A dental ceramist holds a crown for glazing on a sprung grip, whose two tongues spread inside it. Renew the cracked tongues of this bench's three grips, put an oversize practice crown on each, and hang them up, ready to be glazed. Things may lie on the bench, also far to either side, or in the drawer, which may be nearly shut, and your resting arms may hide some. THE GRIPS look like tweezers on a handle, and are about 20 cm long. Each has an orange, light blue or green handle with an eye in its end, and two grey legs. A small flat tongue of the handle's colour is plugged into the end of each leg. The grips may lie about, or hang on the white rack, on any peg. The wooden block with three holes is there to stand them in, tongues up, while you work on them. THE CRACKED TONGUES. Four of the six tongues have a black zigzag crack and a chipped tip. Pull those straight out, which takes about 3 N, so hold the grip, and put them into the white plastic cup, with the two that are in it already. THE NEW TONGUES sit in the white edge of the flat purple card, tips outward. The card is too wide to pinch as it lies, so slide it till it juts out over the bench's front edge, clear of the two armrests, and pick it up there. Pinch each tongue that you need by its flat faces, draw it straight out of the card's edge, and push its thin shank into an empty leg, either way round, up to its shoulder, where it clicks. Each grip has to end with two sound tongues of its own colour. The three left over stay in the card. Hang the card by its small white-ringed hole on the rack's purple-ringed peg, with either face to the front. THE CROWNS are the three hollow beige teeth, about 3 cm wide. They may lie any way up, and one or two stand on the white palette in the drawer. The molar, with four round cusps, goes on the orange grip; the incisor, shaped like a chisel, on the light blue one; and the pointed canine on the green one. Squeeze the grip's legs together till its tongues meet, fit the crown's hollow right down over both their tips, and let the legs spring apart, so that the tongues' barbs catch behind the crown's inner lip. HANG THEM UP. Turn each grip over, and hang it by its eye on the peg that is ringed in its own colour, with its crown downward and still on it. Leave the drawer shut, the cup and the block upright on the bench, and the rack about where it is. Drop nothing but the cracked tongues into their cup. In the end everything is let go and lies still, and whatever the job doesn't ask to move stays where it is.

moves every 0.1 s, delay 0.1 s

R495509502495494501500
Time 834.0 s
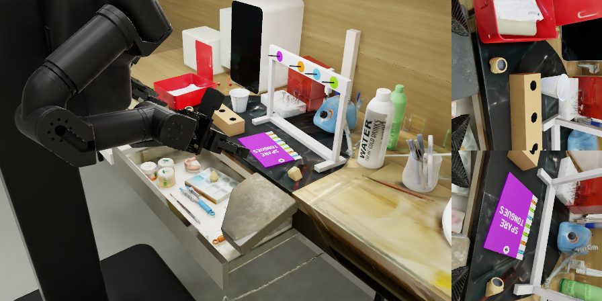C531 R511661521558556559572500430095e416591429 L448664608574558535544497410095e332592544

R490517505490488501500
R490518508489484500500e541506477
R489517509490484501500e544507479
R489518508489484500493
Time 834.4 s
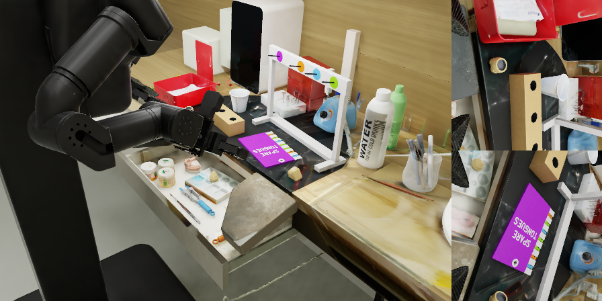C531 R506669522545566559583492445095e426593425 L448664608574558535544497410095e332592544

R489518509489484500493
R489518509489484501487
R490518509489484500490
R490517510489484500486
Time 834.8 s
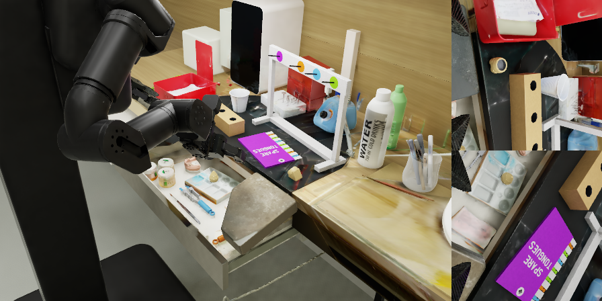C531 R500678525530578555594485470082e443597422 L448664608574558535544497410095e332592544

R489518509489484500490
R490517510489484500485
R489519509489484500489
R491518511489484499485
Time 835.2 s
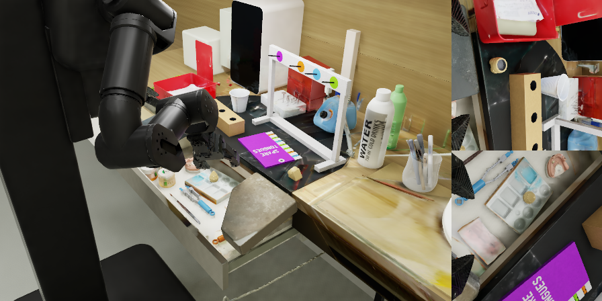C531 R495685527519586548598483491068e458602425 L448664608574558535544497410095e332592544

R491520510489484499489
R491519512489484499485
R492520510489485499489
R492519512489485500485
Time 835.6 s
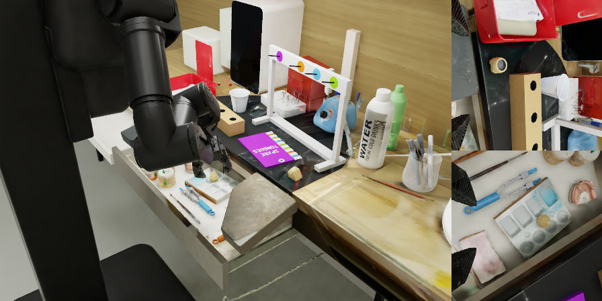C531 R489694530510593536598484515052e473607434 L448664608574558535544497410095e332592544

R492519510488485500489
R493517512489485499488
R492516512490485499492
R497509509494491499495
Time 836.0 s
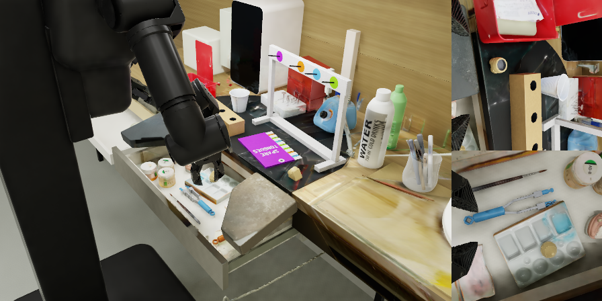C531 R484702532503598521592490537038e485611447 L448664608574558535544497410095e332592544

R498507508494493499500
R495509505492492500500
R493509507493491500500
R499504506496494499500e505503517
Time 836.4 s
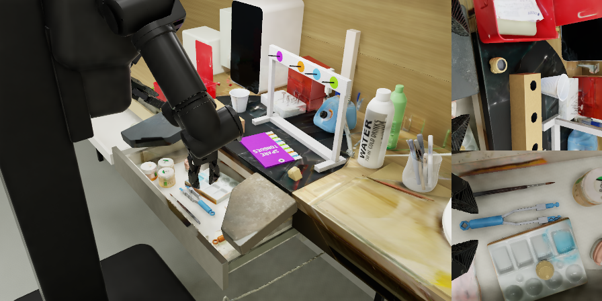C531 R482706534501599511587494548037e491613458 L448664608574558535544497410095e332592544

R498504504496495500500e502503514
R494505502495496501500
R495505503495495500500
R497504504496495500500
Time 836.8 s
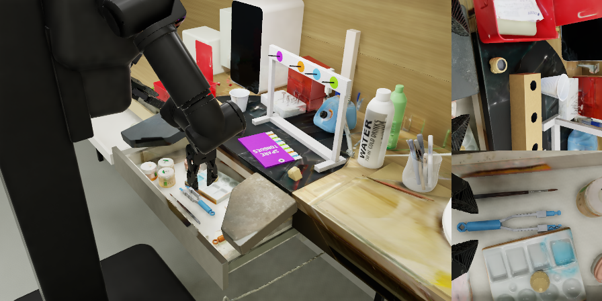C531 R480708534500600505585498553037e492613464 L448664608574558535544497410095e332592544

R497504503496495500500
R498503503497496500500
R499501502
hold
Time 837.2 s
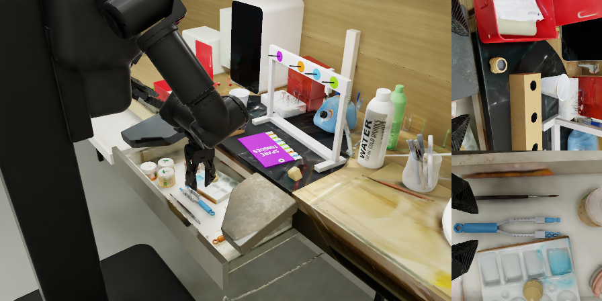C531 R479709535500600501582500558037e494613469 L448664608574558535544497410095e332592544

hold
hold
R500511500500500499500
R500522501
R498517499
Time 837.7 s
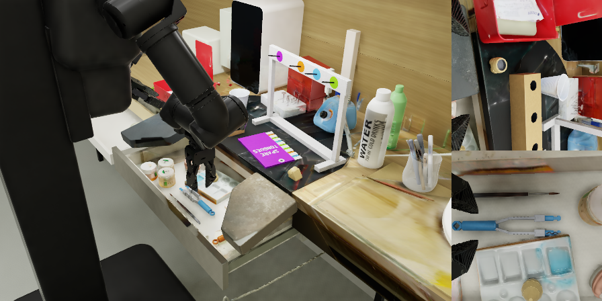C531 R479713535501600501581499558037e493614469 L448664608574558535544497410095e332592544

R498514499500500499500
R500516501
R499517499
R499510499
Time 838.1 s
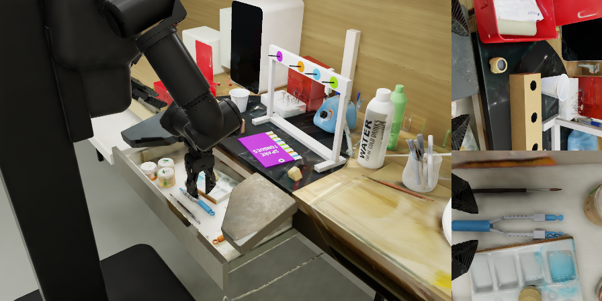C531 R479719535502600501581498558037e489616470 L448664608574558535544497410095e332592544

R499508500e490504498
R499509501e490505498
R497510498
R498508499
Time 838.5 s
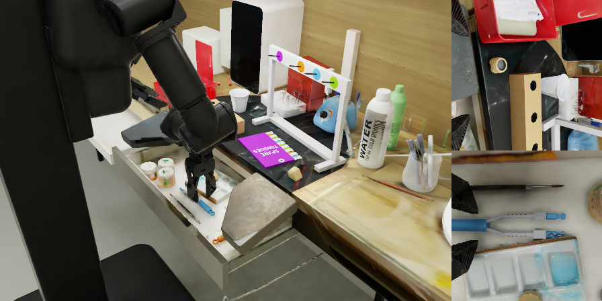C531 R479722535501600501581498558037e487617470 L448664608574558535544497410095e332592544

R500507501
R499508500
R499507500
R499504500500500500464
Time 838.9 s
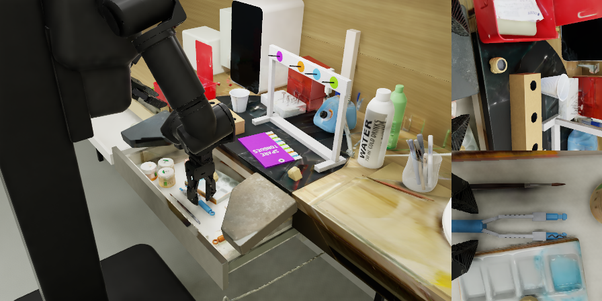C531 R479725535501600501581498558037e486618470 L448664608574558535544497410095e332592544

R500501501500500500464
R500500501500500500473
R500500500500500500484
R500500500500500500484
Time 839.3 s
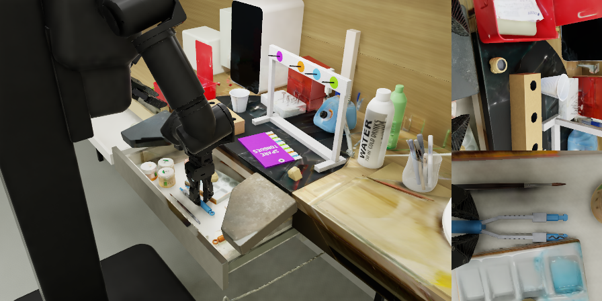C531 R479725535502600501581498558018e486618470 L448664608574558535544497410095e331593546

R500500500500500500484
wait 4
R497491498 L504498499499506501500
R494481496 L508495498498513501500
R498475501504501499490 L511490503498515501500e489505550
R504474505507501498490 L511490503498515501500e491506554
R510472508511503496490 L513488503499515501500
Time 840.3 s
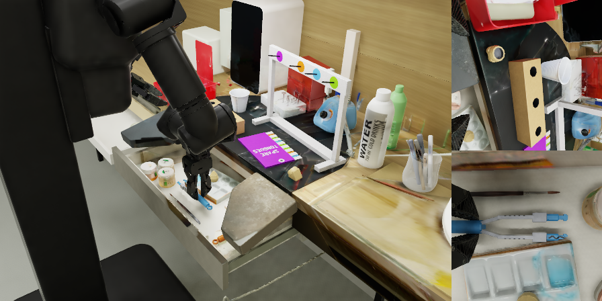C531 R478716536503600506582495557018e487617465 L451662606578561516525493403095e329595557

R512470511514504495490 L513489502498513501500
R508477507511504497490 L511490503499509500500
R507477507510504497490e486499477 L512489502498509501488
R509472511512505495490e483499476 L514488499496511501488
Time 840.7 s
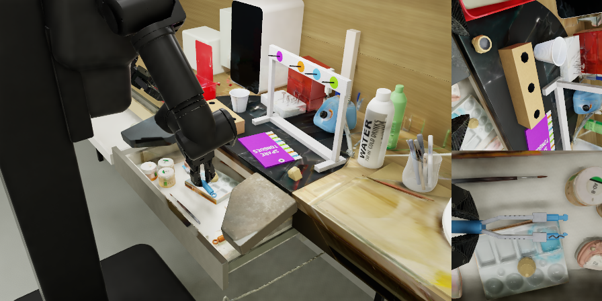C531 R483705541510597523584479551018e485615456 L455660604578563500510488401094e330598571

R504476507510505497490 L515486503499509500490
R504476507510505497490 L515488502498509501484
R509471512513506495490 L517486498495511501488
R506475509511505497490 L516486503497508500491
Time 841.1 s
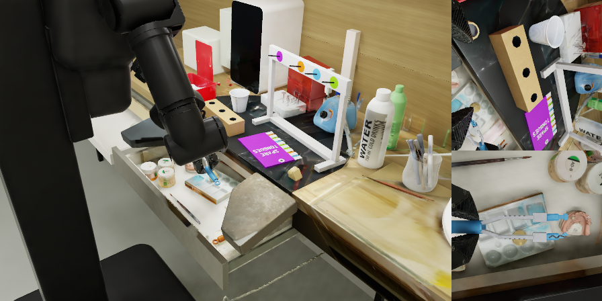C531 R486694547518591538585466540018e480614449 L461655603576564484495482402076e336602583

R505476507510505497490 L518485503497508501484
R508471511512506496490 L521484498495511502487
R505476510510505497490e479499487 L520484501498509501490
R506478510511505497490e477499487 L521484500497508502483
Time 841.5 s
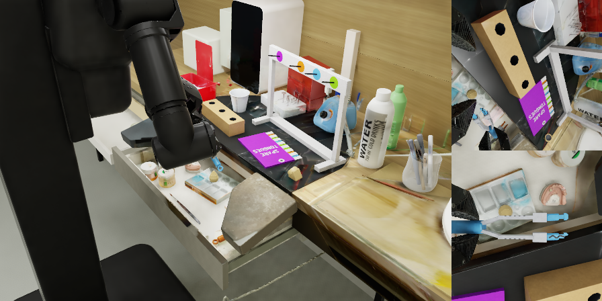C531 R490683551526583550586457528018e474613443 L467650603571564472484477404062e345606597

R506474514513507497490 L523482494495511503486
R505479509510506498490 L522483499497508501489
R506478513512505498490 L524483499497509501482
R512472519515507496490 L527481493494513503485
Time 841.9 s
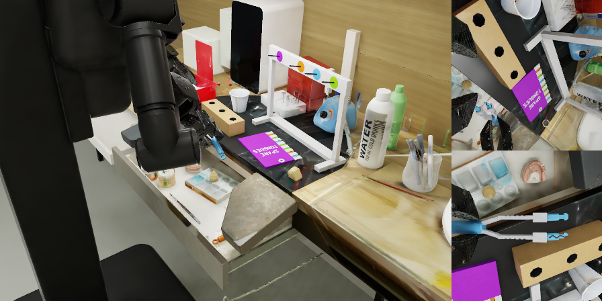C531 R492674557533572562585450513018e466613440 L474644600564564458473468409046e360607611

R516470524517508496490 L533475495495514503482
R516472527517507496490 L534474495495514503489
R516482520512506496490 L527479495496510502493e542482530
R511491514508504498490 L519485498498506501500e527484521
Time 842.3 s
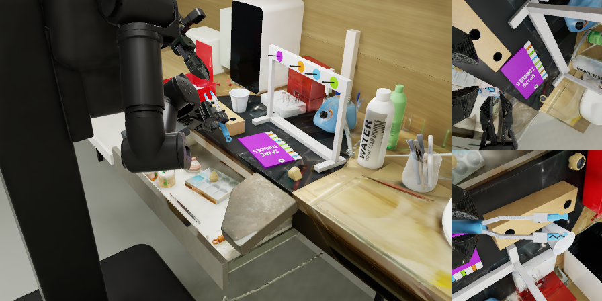C531 R499662567543554572582444493018e460614440 L486636597552562442458459419029e377603623

R508494510505503498490 L511491499499504501500
R508495508504503498490 L509492498499504501500
R506495508504502499490 L507494497499503501500
R506495506503501499490 L507495498499502501500
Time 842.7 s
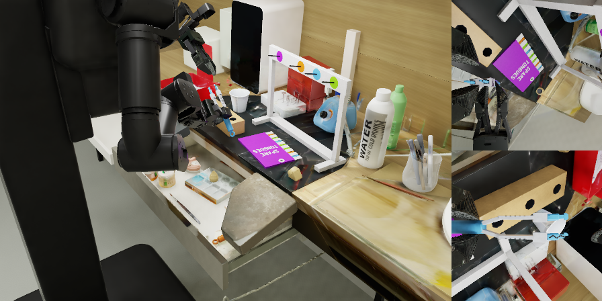C531 R501661571546549574581443487018e458615442 L490632596548562438455457422028e384599629

R506495505503501498490 L506496498499502501500e508490508
R505495506503502498490 L506496499e507488509
R505497506503502499490 L505496501500502501500
R504496505 L504497499
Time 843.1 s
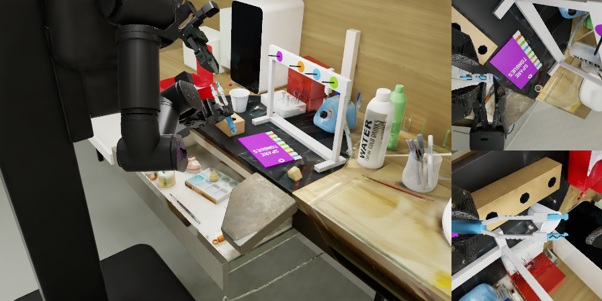C531 R502659573548545575580442483018e457616443 L492631595545562436453455424028e387596631

R503498502 L503498500
R502498501
R502499500
R502499500
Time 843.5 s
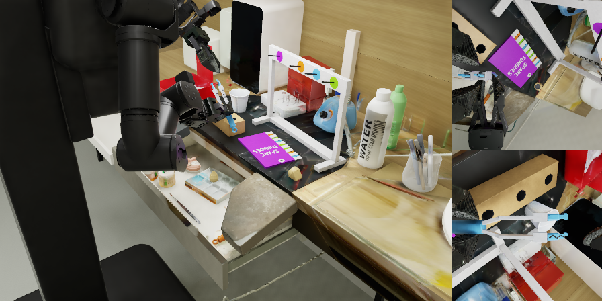C531 R503659574548544575580442483018e457616444 L492630595545562436453455424028e388596631

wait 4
L501506496
L502511492
L500511490
L501509491499500500486
L502507493499500500486
